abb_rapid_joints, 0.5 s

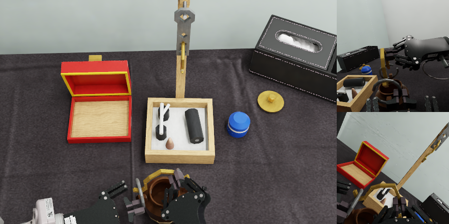R joints 22 34 -81 -108 6 18 -60, 412 2 148, 96 29 2, 22 -78 59, 5. L joints -44 52 93 -79 -53 -51 -29, 377 68 91, 28 -96 3, -95 -28 -14, 7. Camera 89 13 838, 56 0 -83, 1 -100 0
T_ROB_R: MoveAbsJ [22.1,34.2,-80.8,-108.0,6.1,18.5,-59.8], vmax, fine, tool0;
T_ROB_R: g_MoveTo 5.3;
T_ROB_L: MoveAbsJ [-43.7,51.6,92.7,-78.9,-53.0,-51.4,-28.9], vmax, fine, tool0;
T_ROB_L: g_MoveTo 7.3;

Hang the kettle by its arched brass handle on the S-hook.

T_ROB_R: g_MoveTo 0.0;
T_ROB_L: g_MoveTo 22.3;
